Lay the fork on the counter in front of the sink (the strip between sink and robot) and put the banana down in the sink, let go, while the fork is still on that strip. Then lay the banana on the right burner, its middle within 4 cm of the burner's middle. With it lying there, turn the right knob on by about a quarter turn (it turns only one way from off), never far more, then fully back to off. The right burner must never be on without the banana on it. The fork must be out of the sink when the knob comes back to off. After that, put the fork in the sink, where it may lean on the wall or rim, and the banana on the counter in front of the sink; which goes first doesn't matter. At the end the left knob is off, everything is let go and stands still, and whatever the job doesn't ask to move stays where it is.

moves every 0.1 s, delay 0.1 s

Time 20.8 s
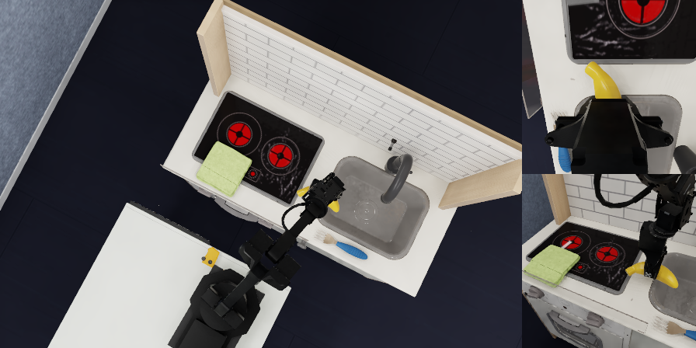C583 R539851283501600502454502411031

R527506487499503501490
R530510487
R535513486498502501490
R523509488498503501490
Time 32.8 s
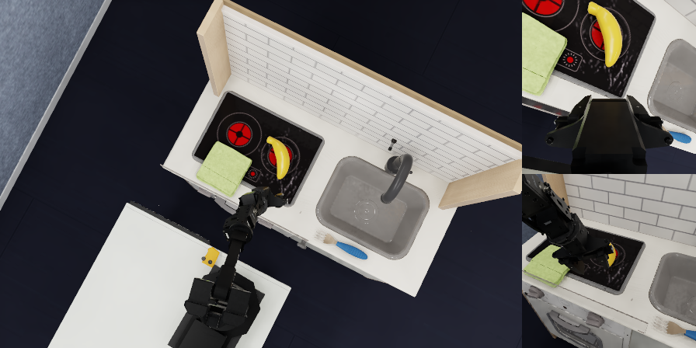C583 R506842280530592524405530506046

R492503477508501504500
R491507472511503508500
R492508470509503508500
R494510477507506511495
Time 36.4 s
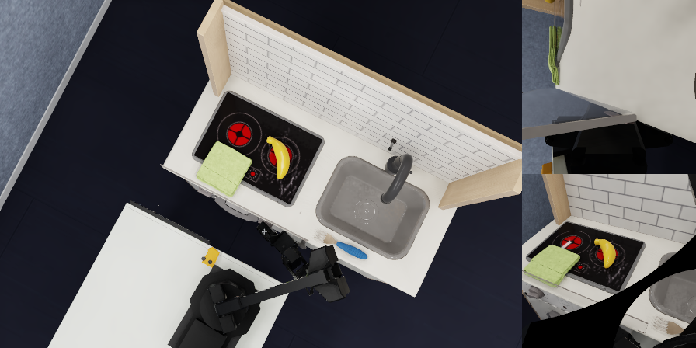C583 R500875266439542567461410521011

R502498502
R501499501
R501498501
R501498501
hold
R501500501498502493500
R501500500495503485500
R502501500492503481500
R501500500491501481500
R501500500492502481500
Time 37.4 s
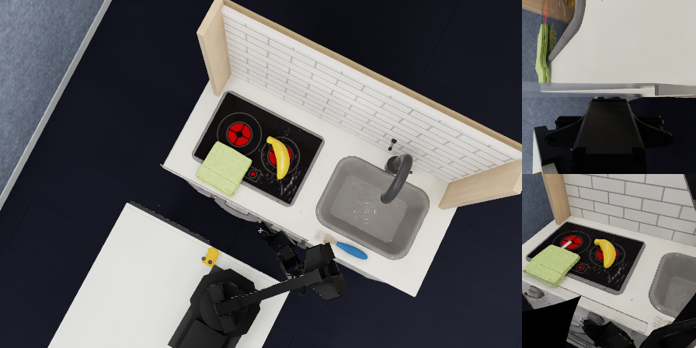C583 R501876266450556566447420528011

R501500500492502481500
R501499500492502481500
R500499499491501481500
R500499499491500481500
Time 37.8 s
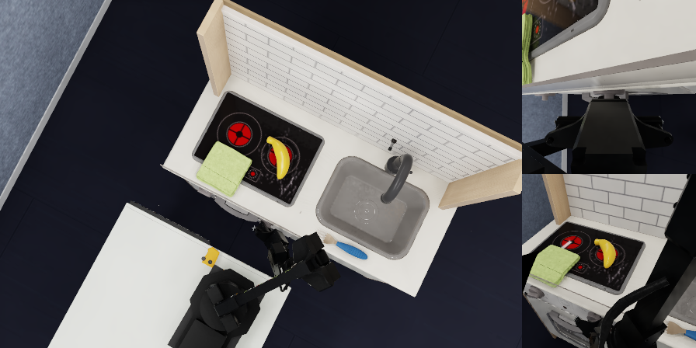C583 R501877266470574561429441537011

R500499499491499482500
R499498500490499483500
R499498500490498483500
R498498501490497483500
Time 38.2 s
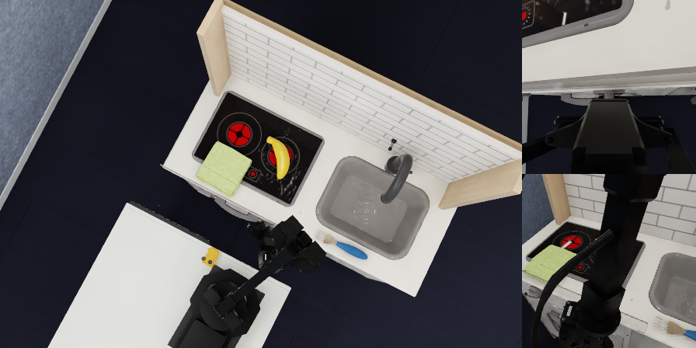C583 R502877266492586551417466544011

R497498501490497483500
R497498501490497483500
R497498501490497483500
R496498501490497483500
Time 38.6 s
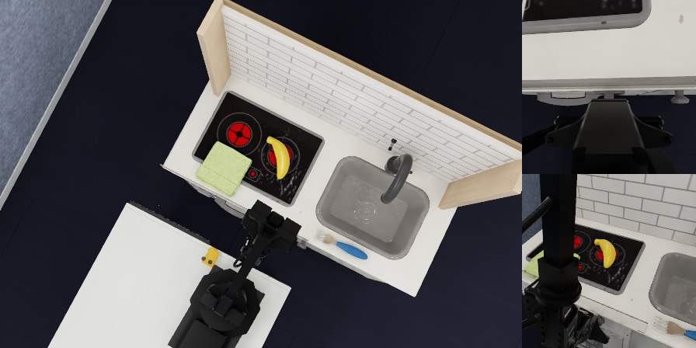C583 R503877265514591538412494547011

R496497502491498483500
R496498501491498484500
R497498502491497484500
R497497502491498484500
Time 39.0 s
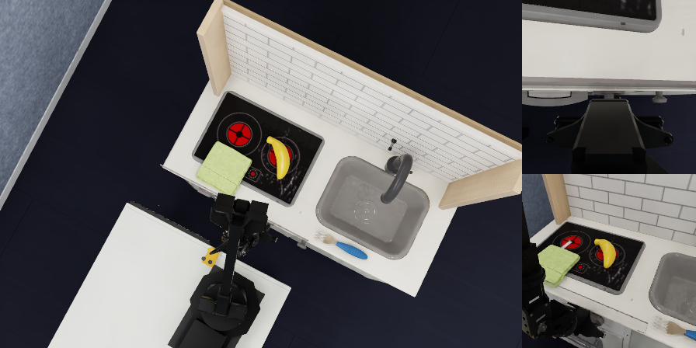C583 R503877265537589525414523545011

R496498501491498484500
R496498502496498491500
R496498503
R498498502504499507500
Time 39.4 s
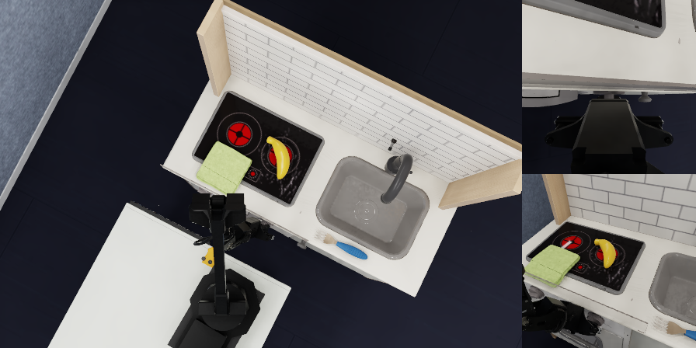C583 R504877265552584517420542542011

R498499502508499514500
R499499501509500518500
R499498500509500518500
R499498500509500518500
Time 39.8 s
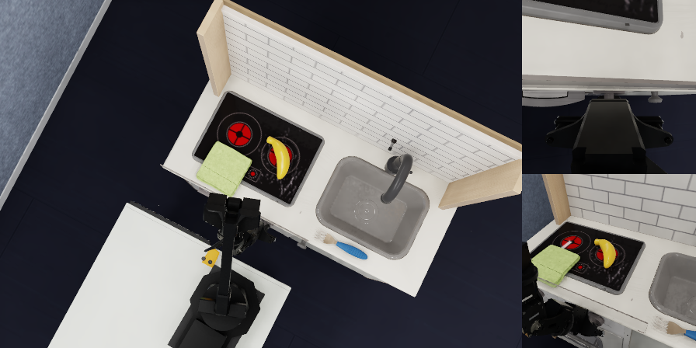C583 R503877265538589526414523546011

R499498500509500518500
R500498500509501518500
R500498500509501518500
R500498500509500518500
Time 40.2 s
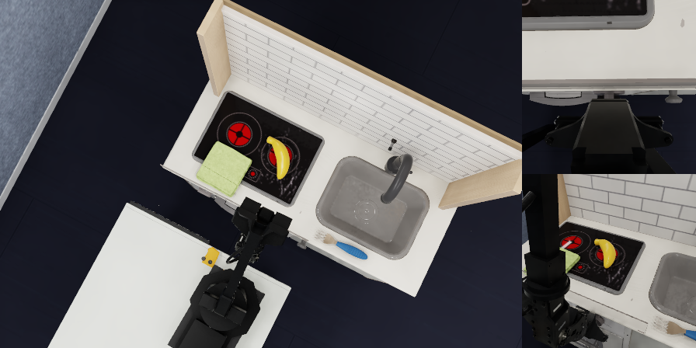C583 R503877265515592537412496547011

R500498500509500518500
R501498500509501517500
R501497500510500517500
R500497500510500518500
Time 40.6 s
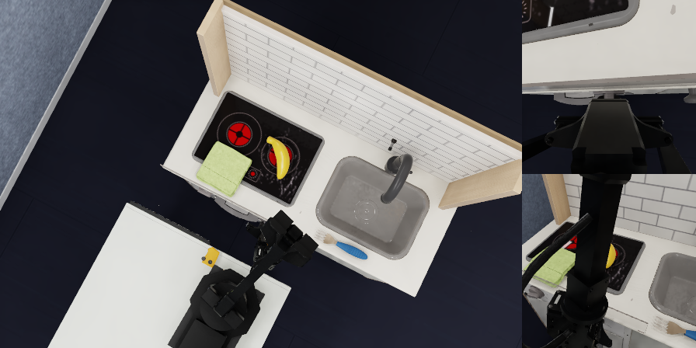C583 R502877266493587548417468545011

R501498500510500517500
R500498500509500517500
R501498500509499518500
R500498500508498518500
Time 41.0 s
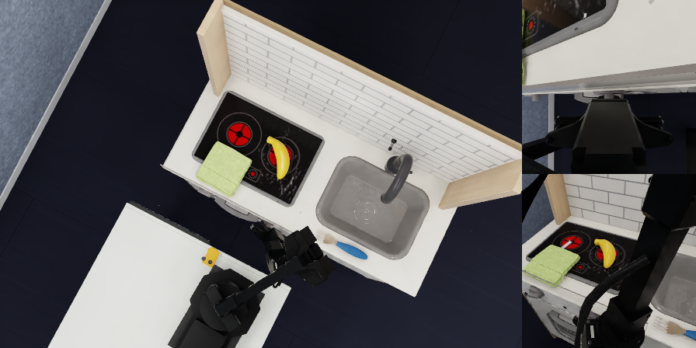C583 R501877266472576558427443539011

R500498500508498518500
R501498500508498517500
R501498500509498517500
R501498501509498518500
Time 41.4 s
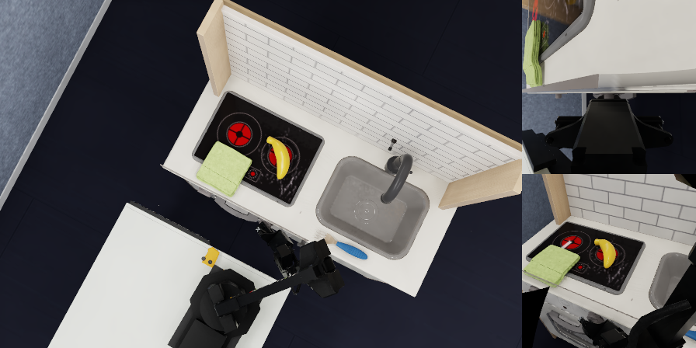C583 R501876266453560565444423530011

R500499501508498518500
R500499500508498518500
R500499500508498518500
R500500501505499510500
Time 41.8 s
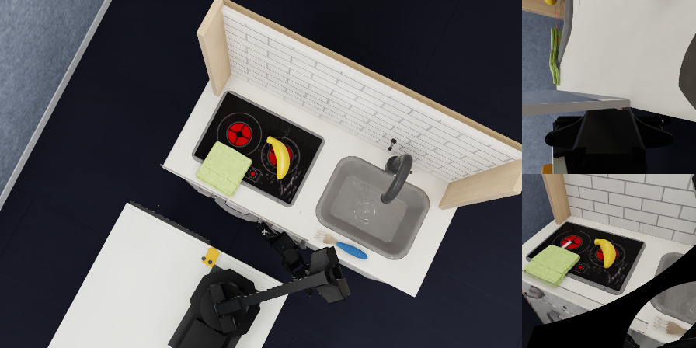C583 R500875266438539568463409519011

R500499501502500504490
hold
hold
R498499496499499502514
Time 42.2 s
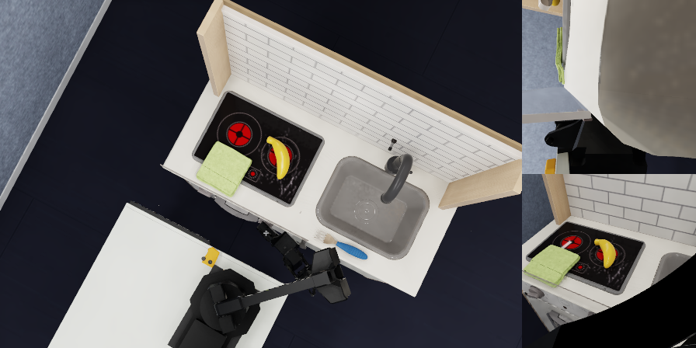C583 R500875266436534569467407515012

R496499492498497503500
R494499489497496502511
R494501487495495499500
R496496489488499496500
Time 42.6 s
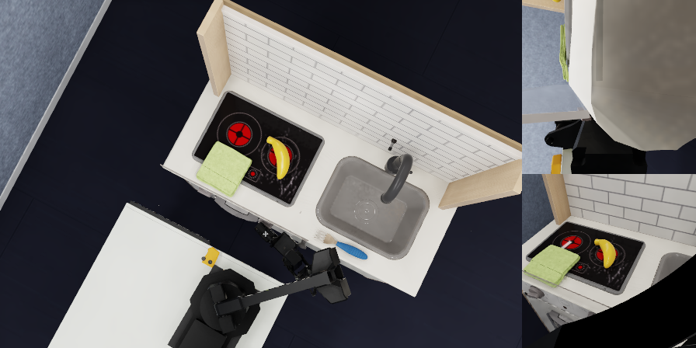C583 R499874266432531567471405514025

R498491490481503494500
R501487491481505491500
R502486492482505489500
R502486491482506488500
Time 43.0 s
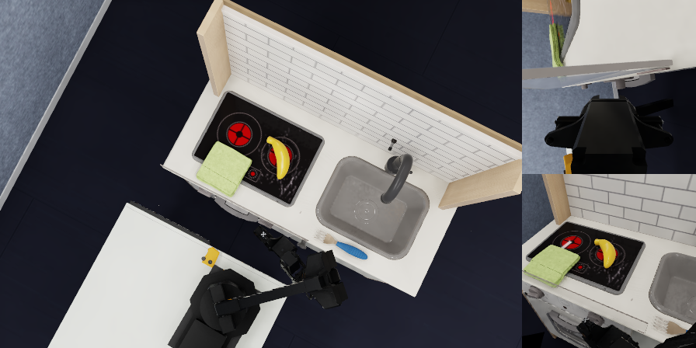C583 R499870262439549562467413536025

R502486491482506487500
R504485491484505486500
R504485490485505485500
R506486489486506484500
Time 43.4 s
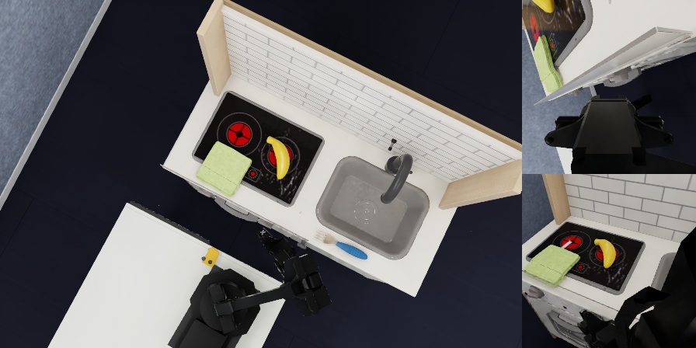C583 R501864260455570556460428557025

R507486490487506483500
R508486490489507482505
R510486490490508482505
R510486488490509483500
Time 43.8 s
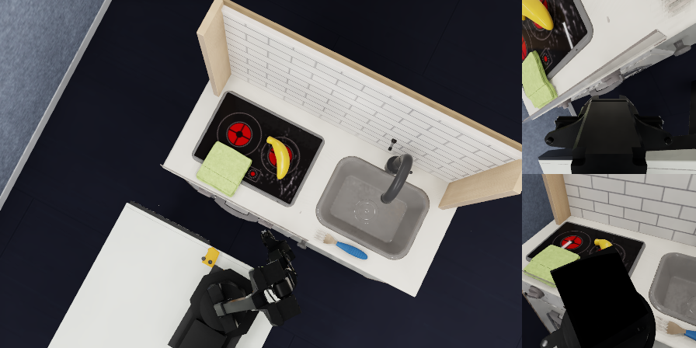C583 R504859258475583550456444571027

R512486489491509483500
R514486489492510483500
R515487489493511483500
R518487489493513485500
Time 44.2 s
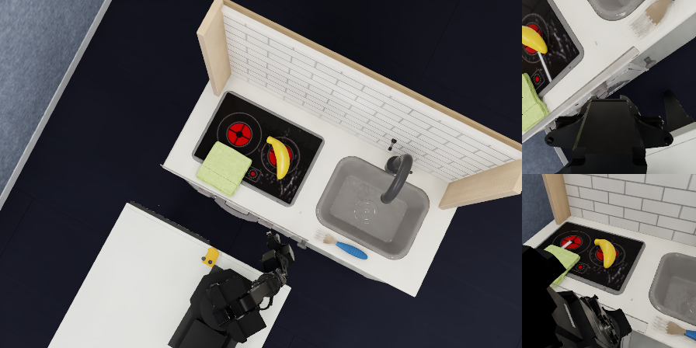C583 R511852254505590543460463584030

R519488488492513486500
R522488488492514487500
R523490489492516489500
R526491489492517492506
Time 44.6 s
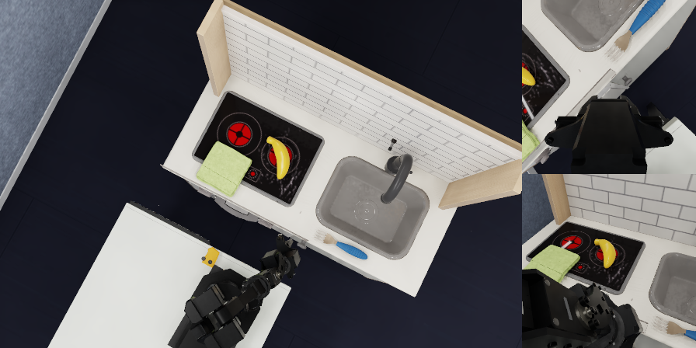C583 R519847251527591532474475593030

R529492492492517493506
R530494491491518495500
R530497492490518498500
R530501492490519501500
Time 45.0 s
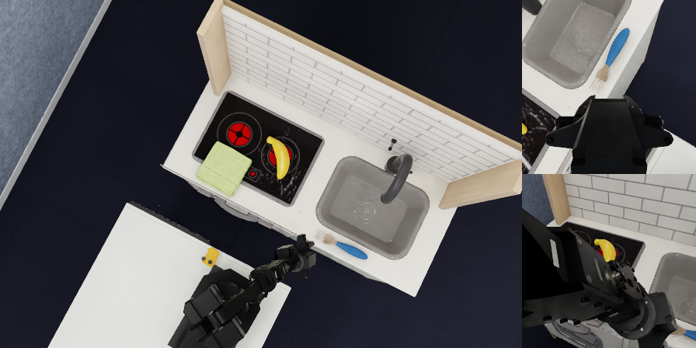C583 R531843249542589517498482598035

R530503494490518503500
R530506494490517506500
R531508494490518508500
R528511494492516511506
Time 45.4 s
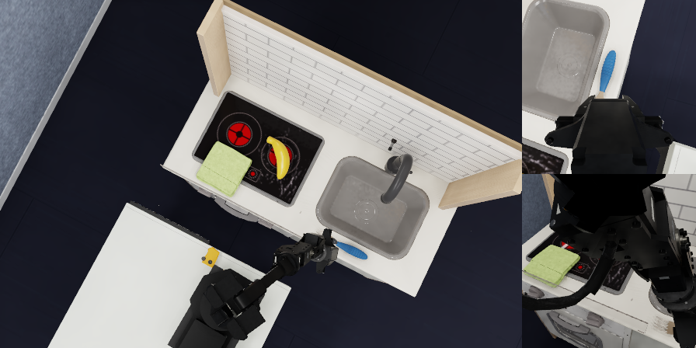C583 R542843250541591502519490598035

R523512494495513513506
R516511492496511511500
R511511491497508511500
R507512493499505512500
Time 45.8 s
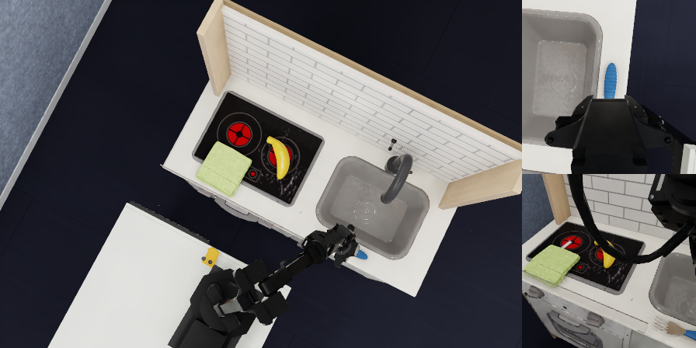C583 R552846251527596493537496593041

R507511492499505512500
R504509491499505511500
R501507492498503507500
R499507492499502508500
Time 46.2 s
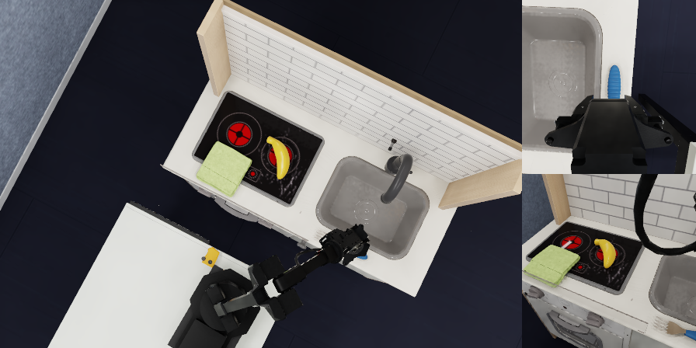C583 R556849252516599495542498591041

R497509493501501510500
R498509492502501511500
R498510492502501512500
R498507491500501509500
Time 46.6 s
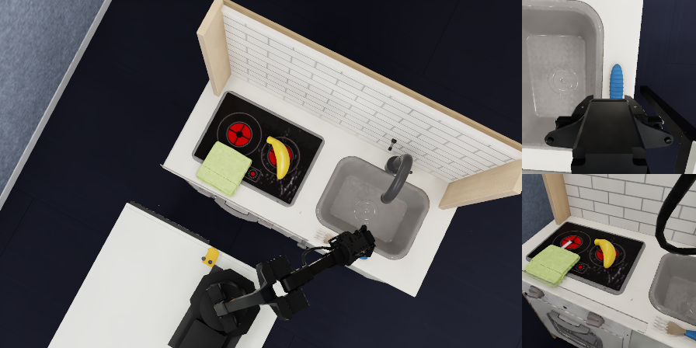C583 R557851252507600501542497591041

R496505491498501506500
R495503492498501504500
R494503493498500504500
R494502494498500504500
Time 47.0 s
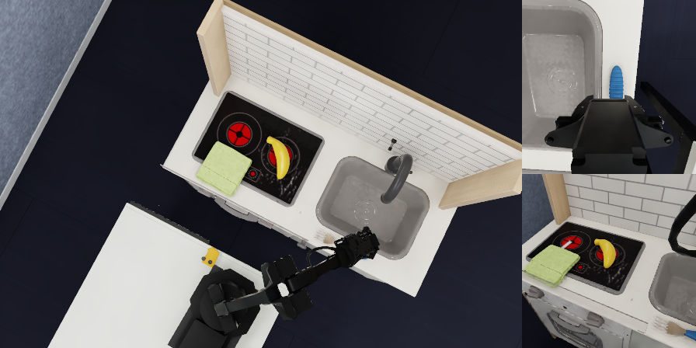C583 R557852252503600502543497590041

R495502493498500504500
R495502495498500503500
R497501497
R498501498
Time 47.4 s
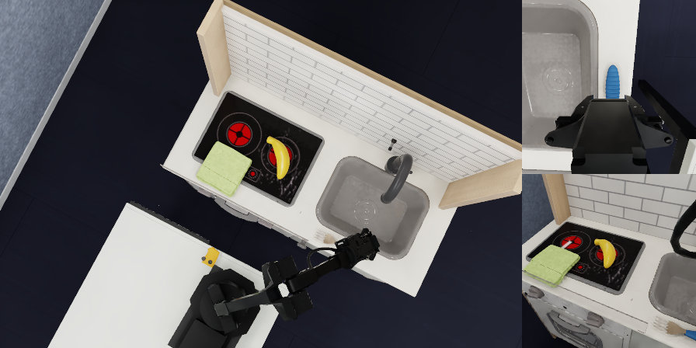C583 R557852251501600501543499590041

hold
hold
R500507500
R500512501
R500513501
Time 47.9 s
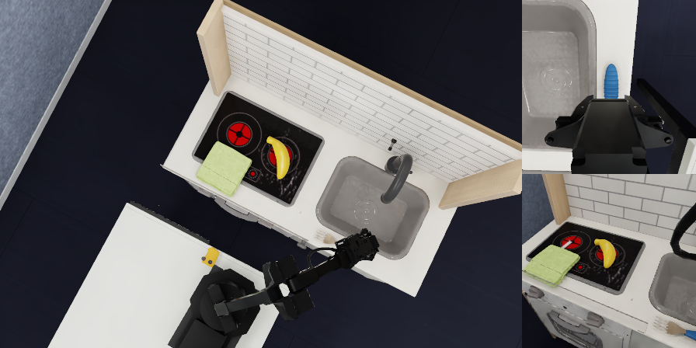C583 R556853251500600501543500590041

R502510502
R502508502
R502508502
R502508502
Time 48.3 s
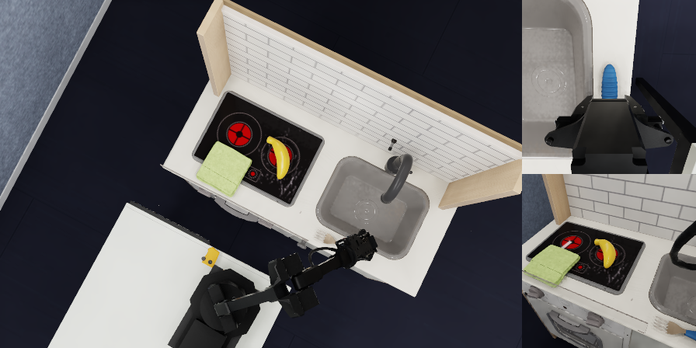C583 R555858250498600500544501590041

R503508502
R502506503
R502502502501500498467
R502500502501499498467
